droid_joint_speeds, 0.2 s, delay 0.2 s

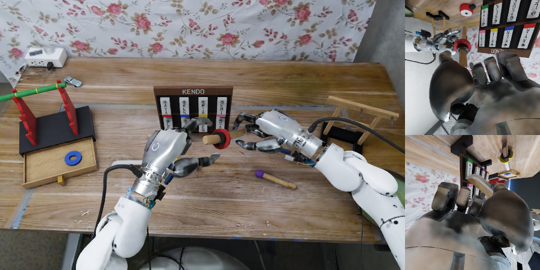R joints -52 -48 -13 -87 -25 45 0, 514 -126 185, 4 89 -45, -85 -20 -48, 24, tips 32 -142 244, 31 -176 244, 29 -143 144, 51 -138 138, 63 -148 117. L joints 76 22 27 -130 55 7 4, 446 -49 259, 44 -75 -50, 86 20 46, 66, tips -53 133 232, -50 210 231, -14 157 133, 6 160 130, 24 168 117. Camera 32 -28 877, 57 0 -82, -1 -100 0

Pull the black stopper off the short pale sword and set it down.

[0.00, 0.00, 0.00, 0.00, 0.00, 0.00, 0.00, 0.95, 0.000, 0.000, 0.000, 0.000, 0.000, 0.000, 0.000, 0.000, 0.000, 0.000, 0.000, 0.000, 0.000, 0.000, 0.000, 0.00, 0.00, 0.00, 0.01, 0.00, -0.01, 0.00, 0.27, 0.000, 0.000, 0.000, 0.000, 0.000, 0.000, 0.000, 0.000, 0.000, 0.000, 0.000, 0.000, 0.000, 0.000, 0.000]
